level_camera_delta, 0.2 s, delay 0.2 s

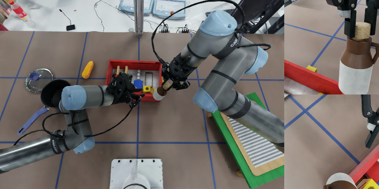R 119 545 254, -28 95 -14, -69 -10 72, 30. L 0 590 234, 69 65 31, 41 0 -91, 27. Camera 788, 1 93 36, 100 -1 0

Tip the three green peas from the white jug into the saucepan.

R498469535491510513470 L500500500500500500501
